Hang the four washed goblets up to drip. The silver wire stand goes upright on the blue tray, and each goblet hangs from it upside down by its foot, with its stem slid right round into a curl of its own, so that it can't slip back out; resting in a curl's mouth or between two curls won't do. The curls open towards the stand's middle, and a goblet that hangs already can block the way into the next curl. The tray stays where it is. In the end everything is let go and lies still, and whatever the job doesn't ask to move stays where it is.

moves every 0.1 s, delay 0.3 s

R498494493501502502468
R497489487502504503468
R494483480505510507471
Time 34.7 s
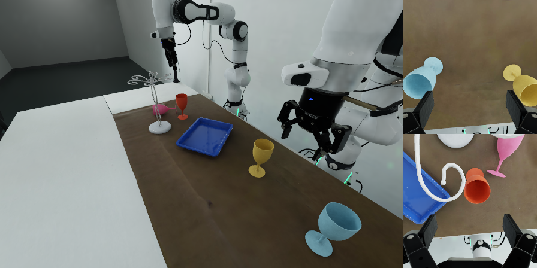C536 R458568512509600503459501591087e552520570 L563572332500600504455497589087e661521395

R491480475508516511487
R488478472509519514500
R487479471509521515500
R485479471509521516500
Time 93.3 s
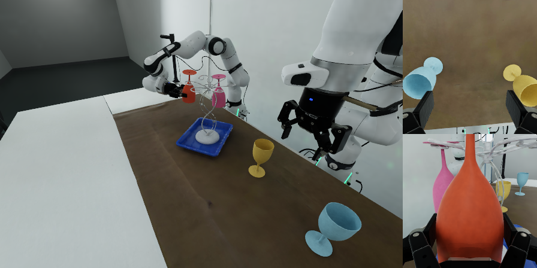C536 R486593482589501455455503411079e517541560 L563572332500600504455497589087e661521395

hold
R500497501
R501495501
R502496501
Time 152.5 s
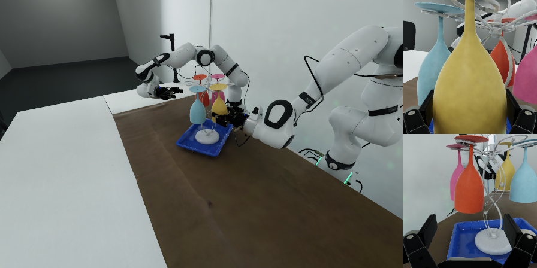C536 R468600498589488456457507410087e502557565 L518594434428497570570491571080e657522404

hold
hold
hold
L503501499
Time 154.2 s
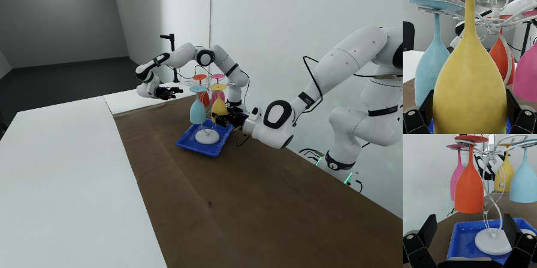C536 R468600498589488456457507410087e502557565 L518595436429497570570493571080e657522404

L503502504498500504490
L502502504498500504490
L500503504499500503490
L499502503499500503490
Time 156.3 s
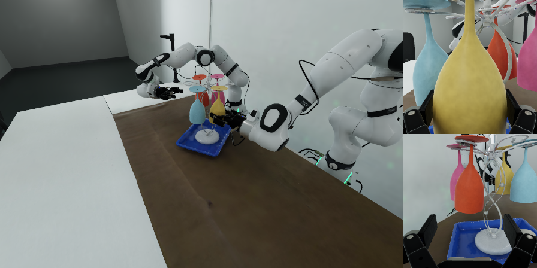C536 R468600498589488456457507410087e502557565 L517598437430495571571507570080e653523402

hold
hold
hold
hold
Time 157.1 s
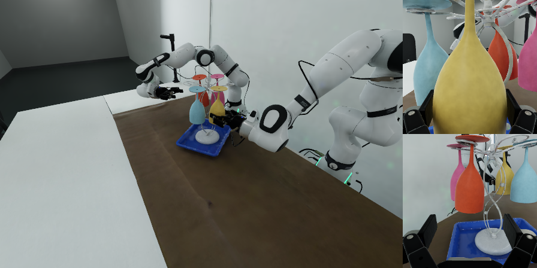C536 R468600498589488456457507410087e502557565 L516598437429494571570506571080e652523402

L506497493
L511495486
L518494480
L524492476
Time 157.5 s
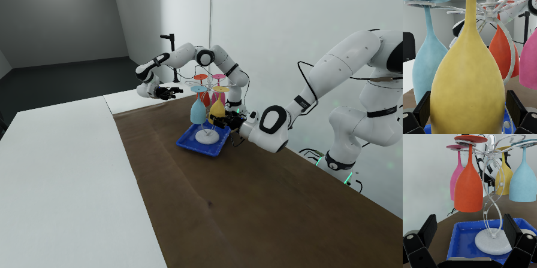C536 R468600498589488456457507410087e502557565 L517600437429495571570506571087e652524401

L533490471
L540488468
L545487465
L548486464
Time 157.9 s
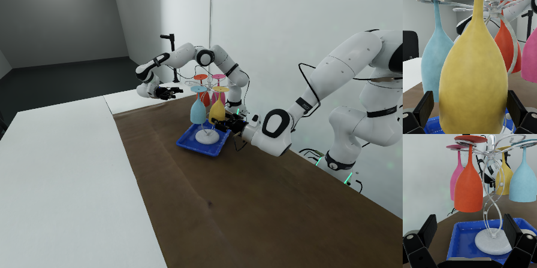C536 R468600498589488456457507410087e502557565 L519602432428495569569505572087e652523401

L546486467
L542486472
L537487477500503499500
L533487482500503498500
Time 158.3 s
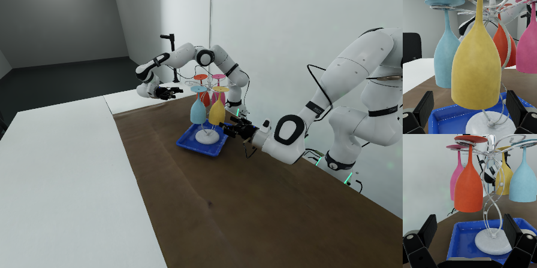C536 R468600498589488456457507410087e502557565 L529602420428494569568507573087e658522401

L529488486501503498500
L526487489501503498500
L523488491501504498500
L519488494501504498500
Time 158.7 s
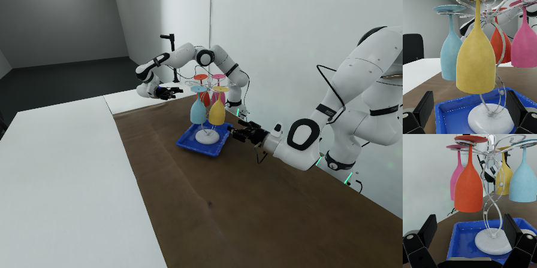C536 R468600498589488456457507410087e502557565 L535602414427494568568508573087e662521401

L518489494501504498500
L518489494501503498500
L519489494501503498500
L519489493501503498500
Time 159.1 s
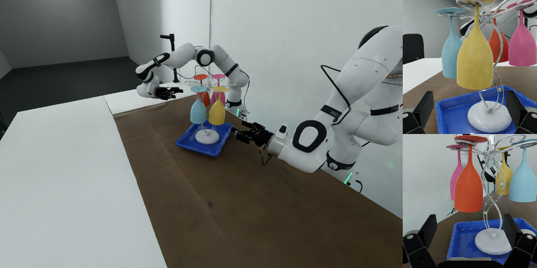C536 R468600498589488456457507410087e502557565 L538601411428494569568508573087e664520401

L519489494500503498500
L517489496500503498500
L515489498501504498500
L514488500501504498500
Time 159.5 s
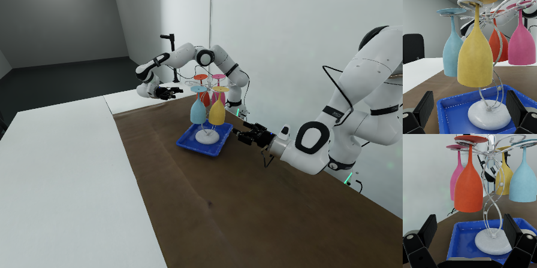C536 R468600498589488456457507410087e502557565 L540602410427494568568508573087e664520401

L513489500501504498500
L512489500501503498500
L512489499501503498500
L511490499501502498500
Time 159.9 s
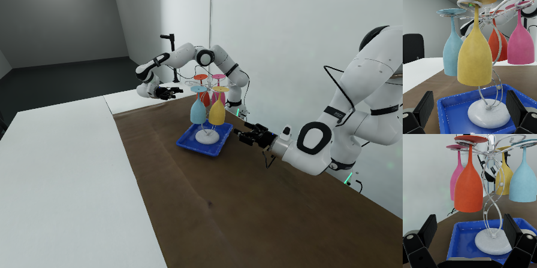C536 R468600498589488456457507410087e502557565 L541602409427494569568508573087e665520402

L508493500
L505496501
L502499502
L499501502
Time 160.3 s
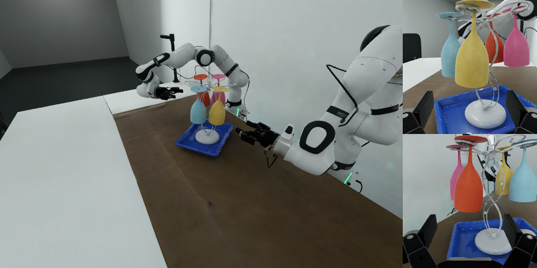C536 R468600498589488456457507410087e502557565 L543599408429494570570506571087e667520403

L498502501
L497502501
L497502500
L497502499
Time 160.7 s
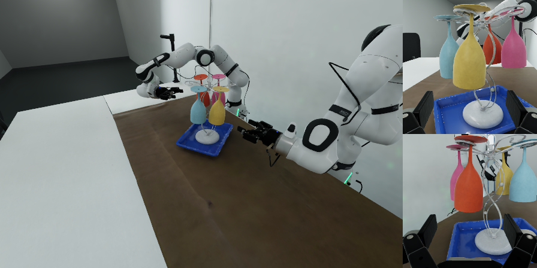C536 R468600498589488456457507410087e502557565 L545598409429495570570506571087e668519404

L497502498
L497502498
L497502499
L497502499
L497502499
L497501499
L497501499
L497500499
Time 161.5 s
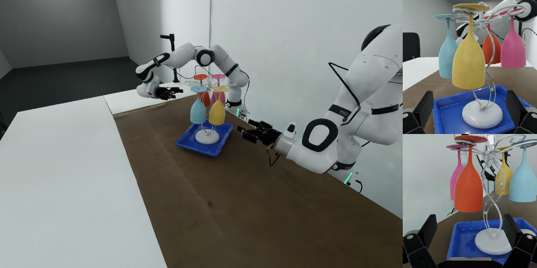C536 R468600498589488456457507410087e502557565 L545599409429495570570506571087e668519404

L497499499
L497499499
L498499500
hold
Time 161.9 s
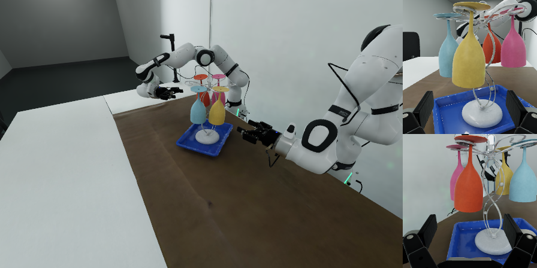C536 R468600498589488456457507410087e502557565 L544599409429495570570505571087e668519404

hold
hold
hold
hold
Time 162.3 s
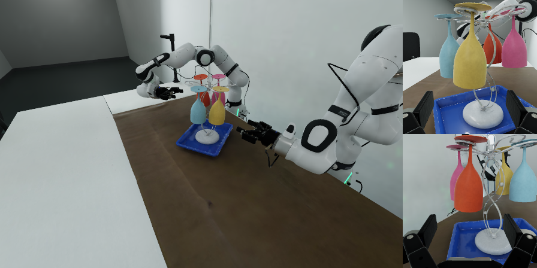C536 R468600498589488456457507410087e502557565 L544599409429495571570505571087e667520403

hold
hold
hold
hold
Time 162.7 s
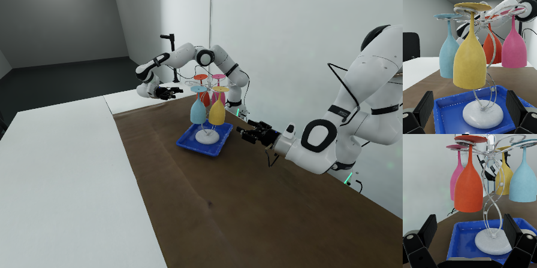C536 R468600498589488456457507410087e502557565 L544599409429495571570505571087e667520403

hold
hold
hold
hold
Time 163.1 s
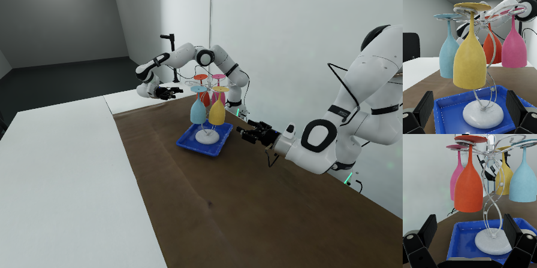C536 R468600498589488456457507410087e502557565 L544599409429495571570506571087e667520403

hold
hold
hold
hold
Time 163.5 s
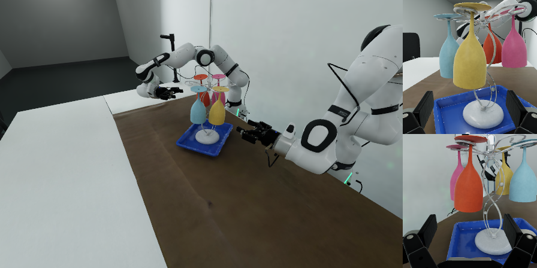C536 R468600498589488456457507410087e502557565 L544599409429495571570506571087e667520403

done
